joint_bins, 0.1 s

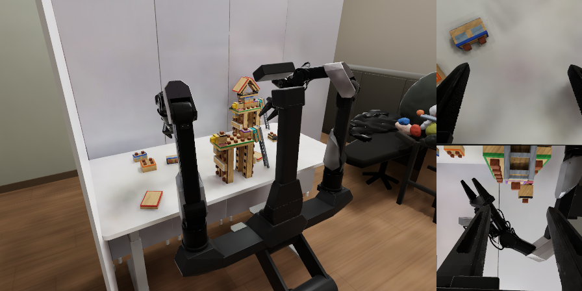R joints 22 88 -78 49 47 126, 220 -117 255, 4 81 -59, -100 4 -1, 50. L joints -9 100 -77 30 -21 22, 375 211 173, 46 -45 -77, -64 -77 7, 94. Camera -638 602 613, 79 -45 -41, -49 -87 0

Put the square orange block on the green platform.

128 128 128 128 128 128 135 132 132 128 125 133 125 247
